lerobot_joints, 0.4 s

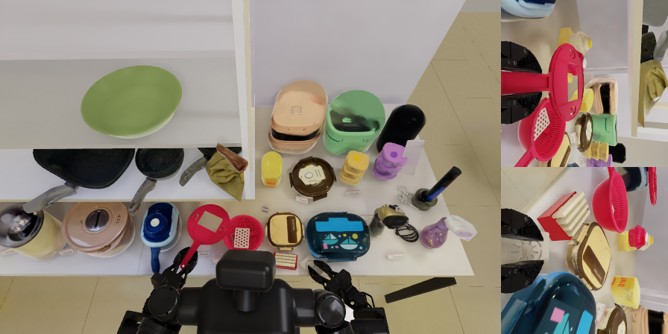R joints 70 -19 -32 -135 -20 -3 44, 210 -269 43, 68 57 -45, 65 -76 1, 27. L joints 88 21 27 -150 25 -18 -17, 228 234 159, 88 -42 -21, -43 -90 0, 26. Camera -126 -30 1321, 55 2 -83, 2 -100 -2
{"right_j1.pos": 70.1, "right_j2.pos": -18.5, "right_j3.pos": -32.3, "right_j4.pos": -135.1, "right_j5.pos": -19.5, "right_j6.pos": -3.5, "right_j7.pos": 43.9, "right_grip.pos": 26, "left_j1.pos": 87.5, "left_j2.pos": 20.8, "left_j3.pos": 26.8, "left_j4.pos": -149.6, "left_j5.pos": 25.4, "left_j6.pos": -18.2, "left_j7.pos": -17.5, "left_grip.pos": 25}

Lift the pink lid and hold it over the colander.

{"right_j1.pos": 67.6, "right_j2.pos": -20.2, "right_j3.pos": -28.4, "right_j4.pos": -133.4, "right_j5.pos": -18.1, "right_j6.pos": -2.2, "right_j7.pos": 39.8, "right_grip.pos": 40, "left_j1.pos": 90.0, "left_j2.pos": 21.2, "left_j3.pos": 29.2, "left_j4.pos": -147.6, "left_j5.pos": 28.6, "left_j6.pos": -21.3, "left_j7.pos": -15.8, "left_grip.pos": 0}
